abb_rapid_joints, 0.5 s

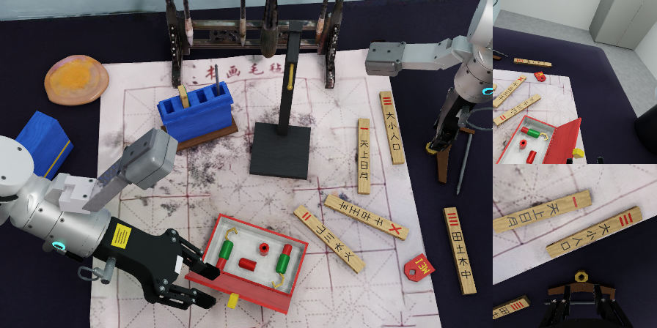R joints 87 28 -112 -50 32 41 62, 540 -267 47, -1 0 -100, 92 -40 -1, 28. L joints -74 59 93 -97 -59 21 -66, 309 91 153, -33 -78 -53, -91 12 39, 32. Camera 164 52 808, 41 -3 -91, -6 -100 0
T_ROB_R: MoveAbsJ [87.4,28.5,-112.3,-50.4,32.5,40.7,62.1], vmax, fine, tool0;
T_ROB_R: g_MoveTo 28.2;
T_ROB_L: MoveAbsJ [-74.5,59.0,93.2,-97.0,-59.0,20.9,-65.7], vmax, fine, tool0;
T_ROB_L: g_MoveTo 31.9;

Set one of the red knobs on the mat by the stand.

T_ROB_R: g_MoveTo 29.0;
T_ROB_L: MoveAbsJ [-80.5,48.9,94.0,-88.3,-45.4,11.6,-75.2], vmax, fine, tool0;
T_ROB_L: g_MoveTo 30.6;
